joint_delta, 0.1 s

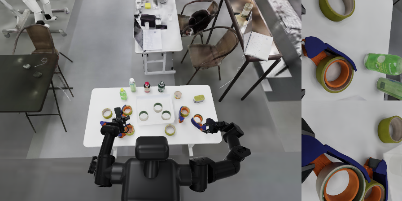R joints -32 -60 55 -52 -20 -20 58, 424 -427 73, 19 55 -81, 97 -23 7, 44. L joints -6 21 -7 -101 50 53 39, 504 285 87, 65 14 -75, 22 -98 0, 107. Camera -100 -17 1474, 49 3 -87, 3 -100 -2

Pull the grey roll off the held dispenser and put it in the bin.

R512486499456526449457456 L520521487436505527499499
